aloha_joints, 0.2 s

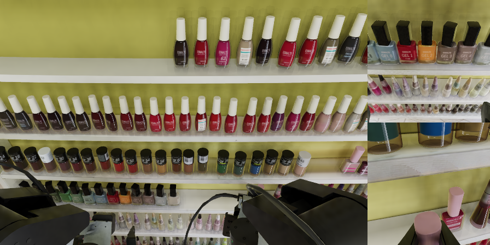R joints 24 137 36 87 36 8, 431 -162 -55, 96 -21 -20, -21 -98 1, 17. L joints -22 129 17 88 -21 -9, 357 170 -73, 92 1 -38, 2 -100 0, 97. Camera 66 -16 503, 77 3 -63, 2 -100 -1
[-0.389, 2.260, 0.300, 1.540, -0.369, -0.161, 0.99, 0.424, 2.391, 0.625, 1.518, 0.631, 0.135, 0.17]

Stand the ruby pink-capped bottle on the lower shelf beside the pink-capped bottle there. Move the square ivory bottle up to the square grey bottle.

[-0.381, 2.248, 0.291, 1.547, -0.352, -0.149, 1.00, 0.424, 2.391, 0.624, 1.518, 0.631, 0.135, 0.10]
